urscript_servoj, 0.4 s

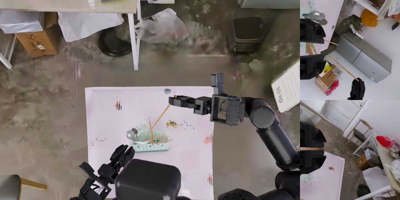R joints -41 -60 22 -116 -130 53 -24, 457 -90 440, 42 78 -46, 48 -62 -62, 5. L joints 53 20 1 -141 46 9 -17, 301 103 275, 82 -56 -10, -38 -68 62, 25. Camera 0 -6 1359, 44 1 -90, 0 -100 -1
servoj([-0.7108, -1.0526, 0.3917, -2.0197, -2.2622, 0.9233, -0.4150]) # right
rq_move(239) # right
servoj([0.9230, 0.3536, 0.0136, -2.4606, 0.8094, 0.1533, -0.3008]) # left
rq_move(176) # left

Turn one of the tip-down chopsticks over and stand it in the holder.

servoj([-0.1978, -1.1646, 0.1526, -2.2462, -2.3048, 0.5464, -0.3172]) # right
rq_move(255) # right
servoj([0.9490, 0.3312, -0.0215, -2.4810, 1.0071, 0.1126, -0.2600]) # left
